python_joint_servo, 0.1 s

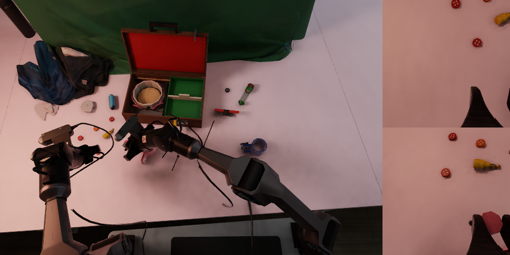R joints 57 143 -129 17 36 -9, 331 269 89, 25 67 -70, 84 -51 -19, 23. L joints 21 73 -55 3 57 -3, 260 393 166, 30 15 -94, 37 -93 -3, 30. Camera -2 56 903, 42 -1 -91, -7 -100 -2
right.servo_j([0.992, 2.495, -2.245, 0.303, 0.630, -0.163])
right.gripper.move(0.023)
left.servo_j([0.364, 1.271, -0.953, 0.061, 0.995, -0.056])
left.gripper.move(0.030)

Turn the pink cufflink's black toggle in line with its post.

right.servo_j([0.906, 2.411, -2.153, 0.451, 0.714, -0.209])
right.gripper.move(0.016)
left.servo_j([0.131, 1.172, -0.827, 0.209, 0.923, -0.279])
